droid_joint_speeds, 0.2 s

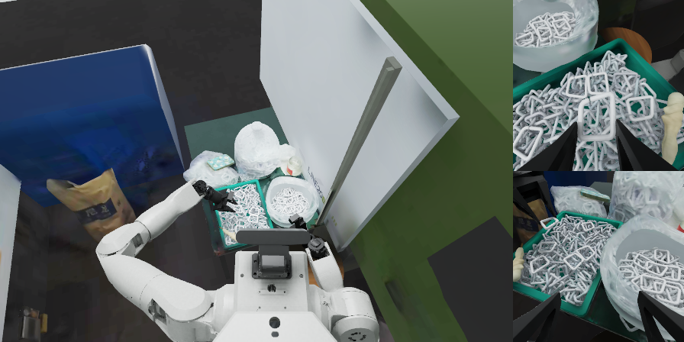R joints 23 -19 10 126 -6 -35 21, 433 -94 188, 71 55 -44, 60 -80 -5, 77. L joints 52 54 -77 -88 30 -4 60, 529 143 148, -16 -75 -64, -97 24 -4, 38. Camera -113 44 1509, 53 0 -85, 0 -100 1

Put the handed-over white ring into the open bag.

[-0.66, -0.27, 0.49, -0.29, -0.03, -0.12, 0.60, 0.19, -0.20, 0.24, 0.19, -0.53, 0.12, 0.12, -0.12, 0.73]
